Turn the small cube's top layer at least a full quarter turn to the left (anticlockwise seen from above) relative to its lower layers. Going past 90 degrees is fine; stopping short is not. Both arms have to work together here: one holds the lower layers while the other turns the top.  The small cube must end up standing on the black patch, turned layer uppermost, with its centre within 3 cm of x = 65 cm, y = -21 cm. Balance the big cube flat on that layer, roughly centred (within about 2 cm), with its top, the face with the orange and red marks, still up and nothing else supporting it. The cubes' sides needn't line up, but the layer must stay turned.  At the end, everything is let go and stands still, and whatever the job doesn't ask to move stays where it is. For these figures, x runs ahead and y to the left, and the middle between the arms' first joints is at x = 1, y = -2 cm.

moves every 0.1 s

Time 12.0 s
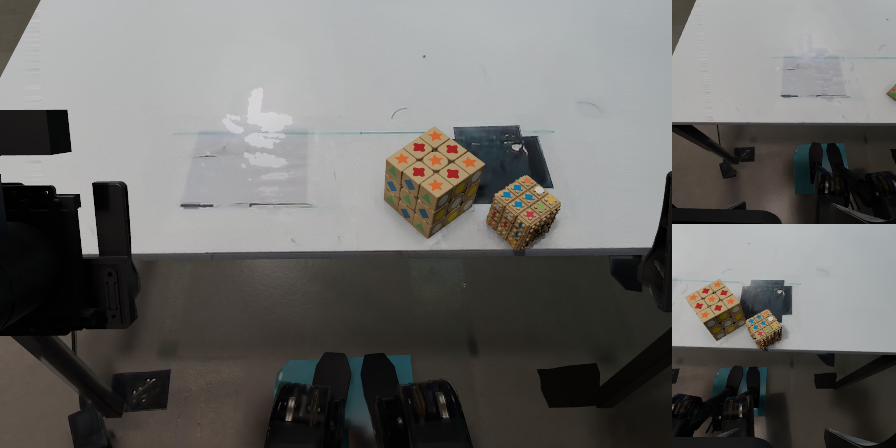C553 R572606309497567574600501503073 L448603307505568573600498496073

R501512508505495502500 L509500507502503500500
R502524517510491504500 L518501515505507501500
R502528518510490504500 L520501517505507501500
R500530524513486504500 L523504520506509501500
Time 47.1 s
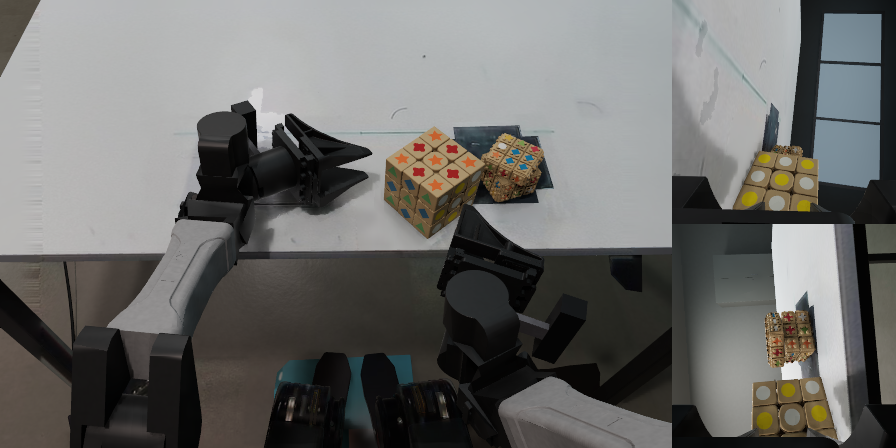C553 R535642358538512592491599491041 L511643376586509551506400507039

hold
hold
hold
hold
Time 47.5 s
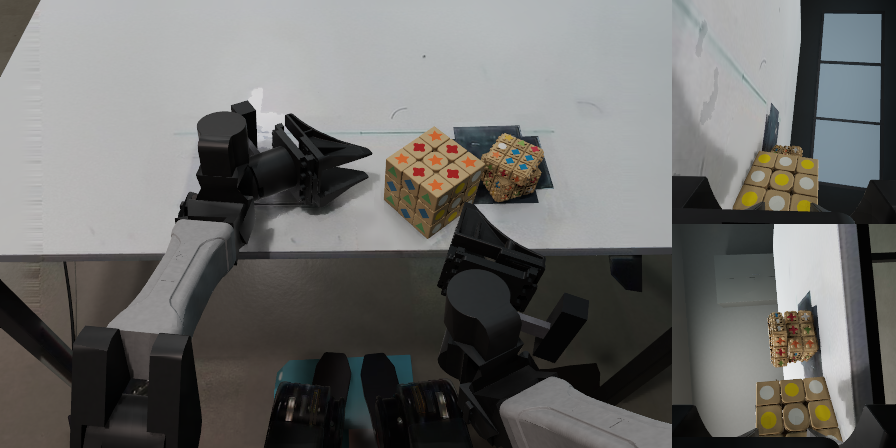C553 R535641358537511592491599491041 L511643376586509551506400507039

R499502500
R499502500
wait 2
R498504504 L508503504
R496507508 L516505508
R494509512 L522510512
R493513514 L525523511497500500500
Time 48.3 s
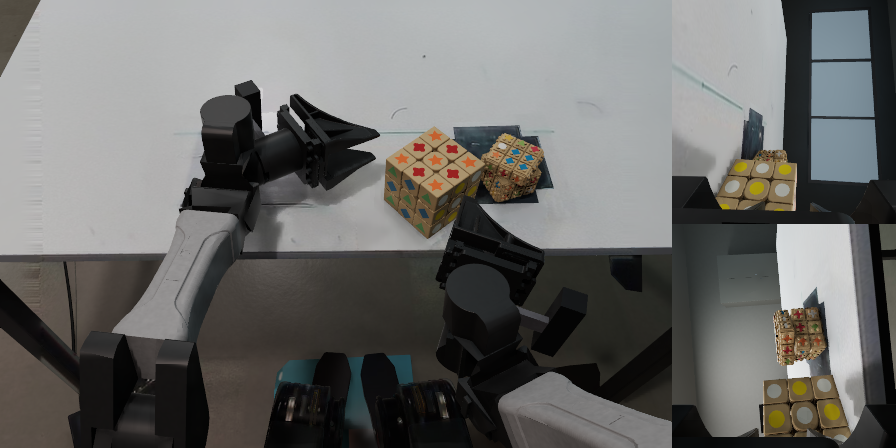C553 R534638359537510592490599494041 L515636379586503551505400498039

R494519512 L521536508492500500500
R493522511496500499500 L515541502489499501500
R492520512497500499500 L509538499489498501500
R492517512497500499500 L506531496491498501500
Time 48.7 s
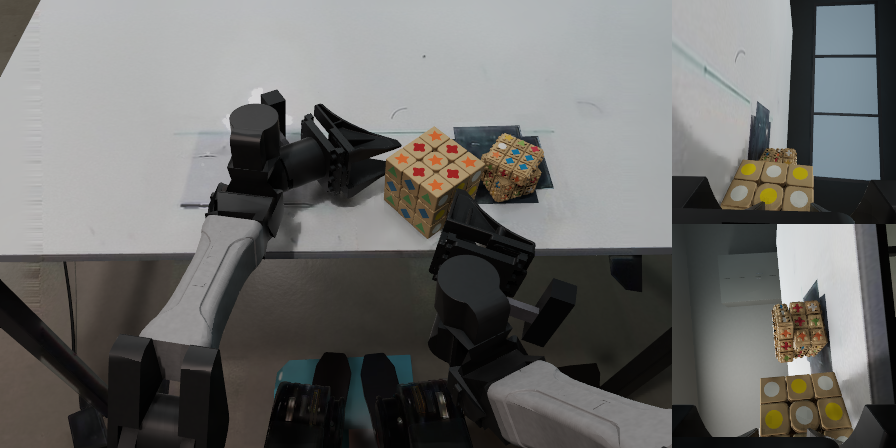C553 R533639363537509592490599494041 L521644378587507549506400503039

R492519510496500499500 L504520495494498500500
R492520508496500498500 L504502494
R500500500500500500500 L500500500500500500500
R500500500 L500500500
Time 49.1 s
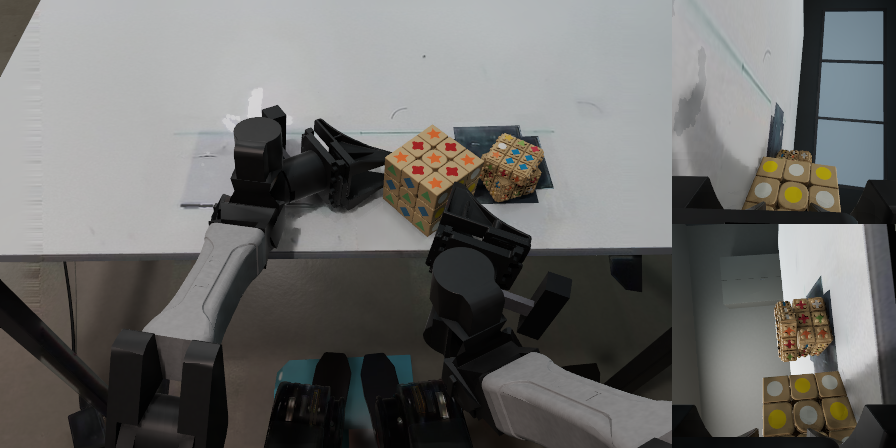C553 R532639364538509592490599495041 L521647378586509551507400505038

hold
R499501499 L501507499
R499501499 L501515498497501500500
R499501499 L501516499496501500500
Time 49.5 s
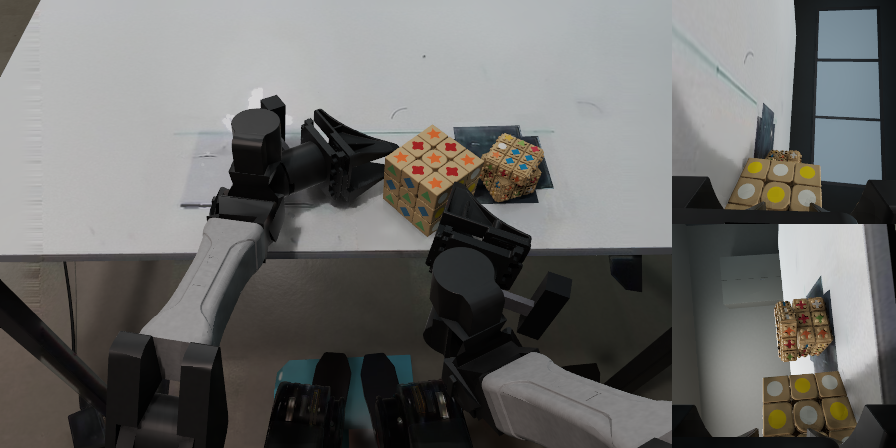C553 R532639364538509592490599495041 L521643379586507551506400503038

R499502499 L500515499496501501500
R498507499498498499500 L498517501495500500500
R498511499496497499500 L496519503494499500500
R498514498495497498500 L496519504493498500500
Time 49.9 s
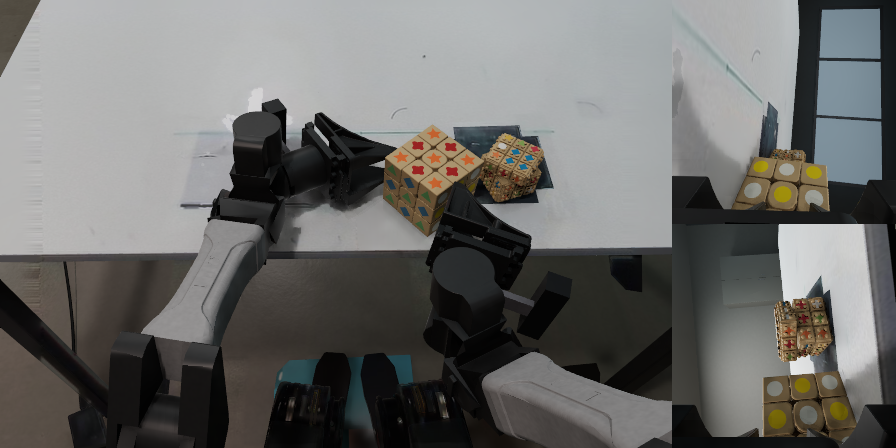C553 R532639364538509592490599495041 L521646378586508550506400505038

R499514498495497498500 L498514504494498500500
R499517498495497498500 L499509503496499500500
R499520498495497498500 L499507502497499500500
R498522498496498498500 L499508502
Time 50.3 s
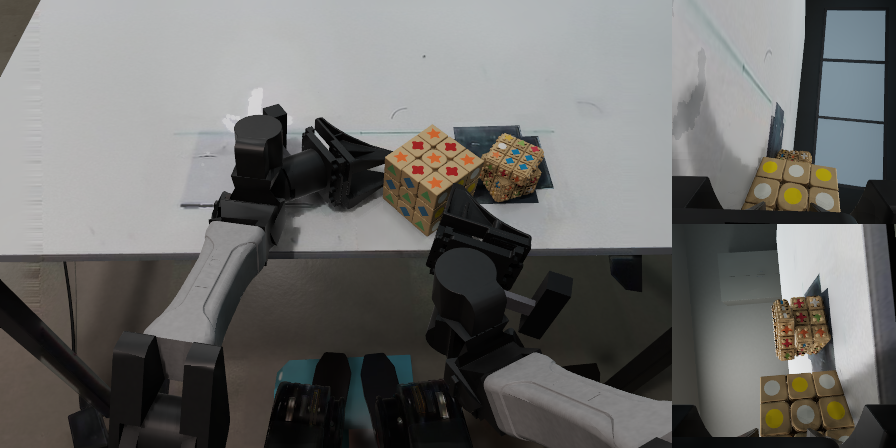C553 R532639364536509593490599494041 L521647379586509550507400507038

R499523499496499498500 L499509502
R499522499496499499500 L499510502
R499521500497499499500 L499509502
R499522500497499499500 L499510502
R499522500497499499500 L499510502
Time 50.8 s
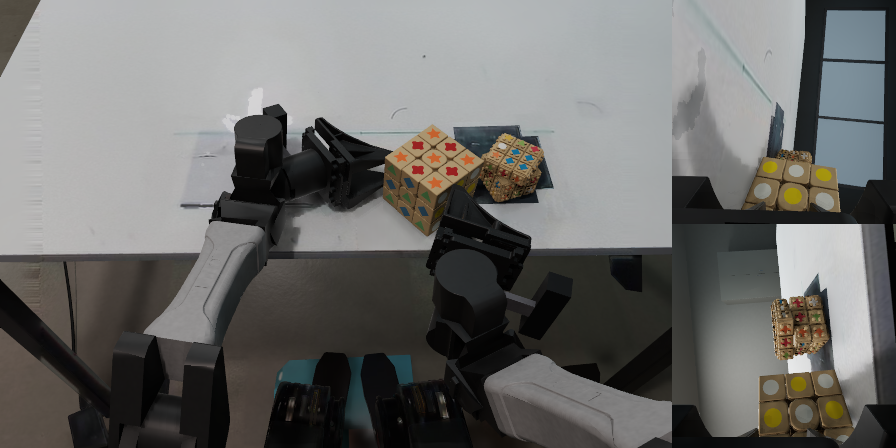C553 R532639364536509593490599494041 L521647379586509550507400507038

R499522500496499499500 L499509502
R500523500496499498500 L500509502
R500524499496499498500 L499509502
R500522500496500498500 L500509502
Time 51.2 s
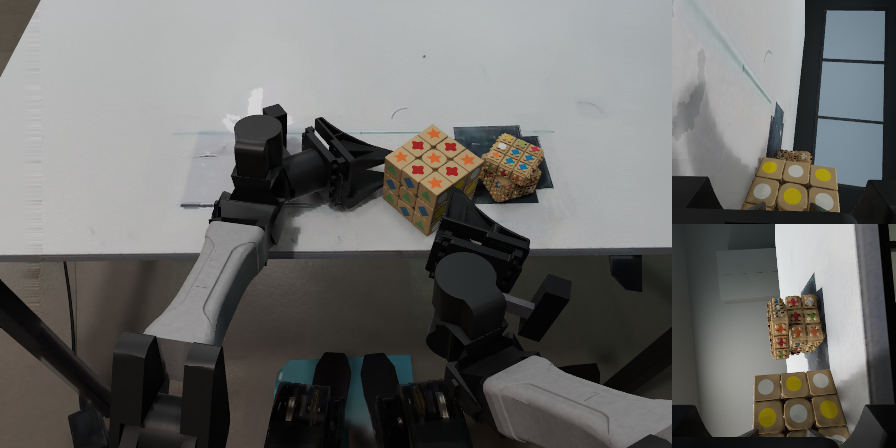C553 R532642364536510593490599493041 L521647379586509550506400507038

R500517500497500499500 L499509501
R500506500 L499509501
L499509501
R500497500 L500509501
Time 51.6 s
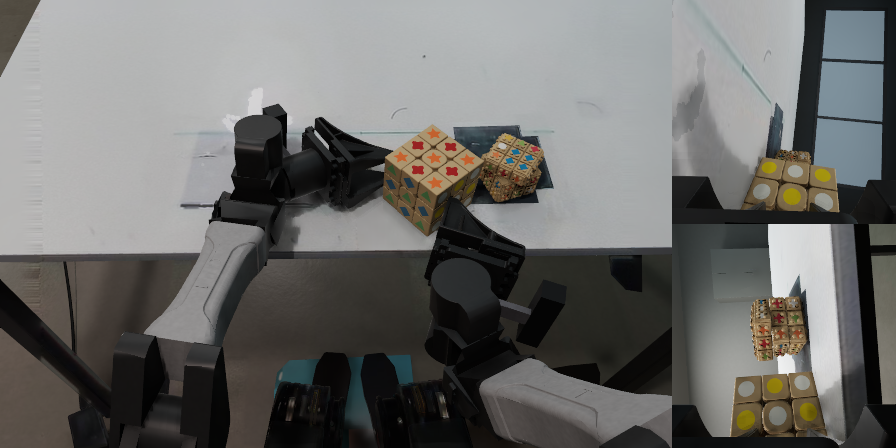C553 R532646364536512593492599490041 L521647379586509550506400507038

R500497500 L500509500
R500497500 L500509500
R500498500 L500509500
R500498500 L500509500
R500498500 L500509500
R500498500 L500509500
R500498500 L500509500
R500498500 L500509500
R499497502 L501508499498499500500
R499497504 L502508498499498500500
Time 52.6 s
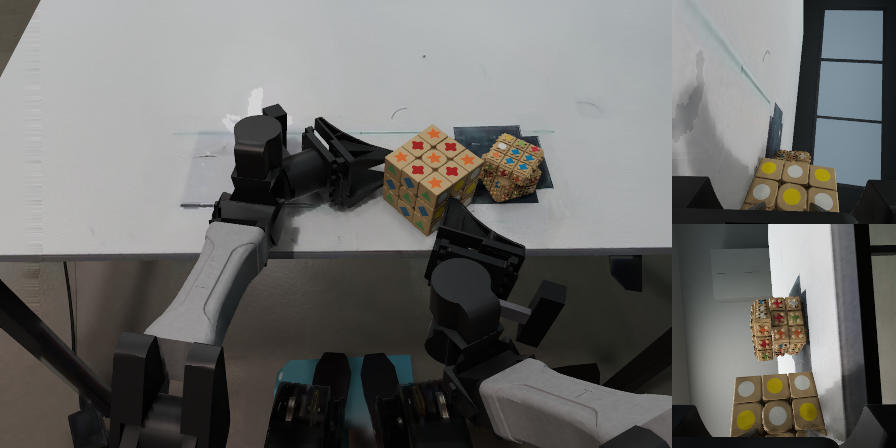C553 R532646364536512593492599490041 L521647379586508550505400506038

R497497506 L503508497
R496496507 L503507496497497501500
R495495508 L503506496495497501500
R494496509 L504506495494498502500
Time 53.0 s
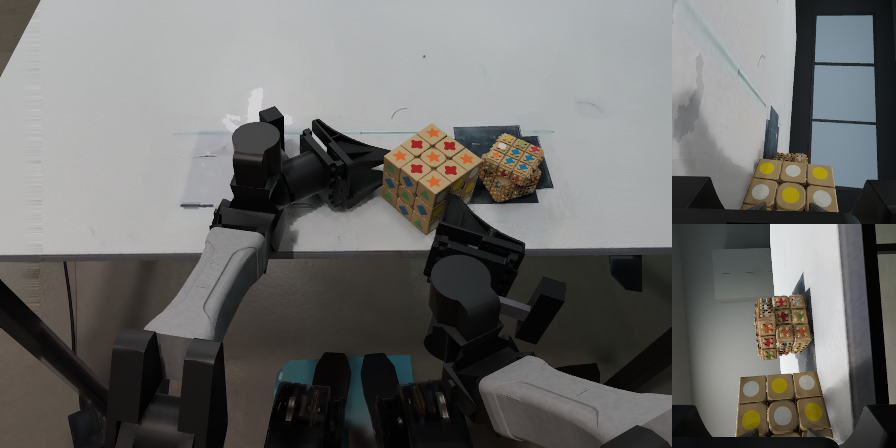C553 R531644365536511593491599492041 L521647379585505553504400503037

R494498509 L506506492494500502500
R493500508 L507505491494501502500
R493500507 L507506491494501502500
R493500506 L507506491494502502500
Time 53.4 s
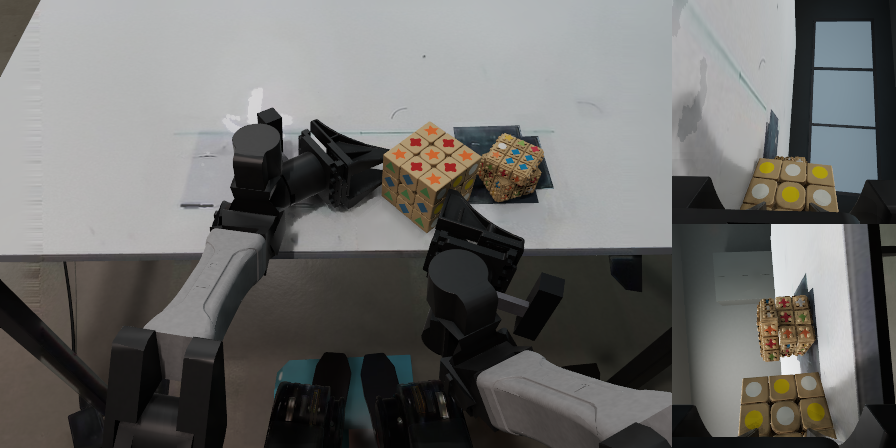C553 R532644366537511592491599491041 L520647380584505555504400503037

R493500505 L507506490494502502500
R493500505 L507506490494502502500
R493500505 L507505490494502502500
R493501505 L508506490494503502500
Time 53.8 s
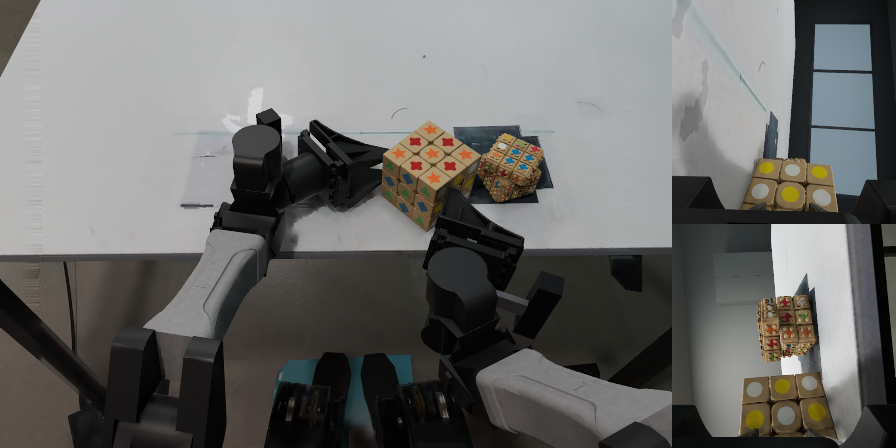C553 R532644366538511592491599492041 L520647380583504556503400503037

R493501504 L508506489494504503500
R493501502 L508506489494504503500
R492501501 L508506489494504503500
R492501500 L508506489494504502500
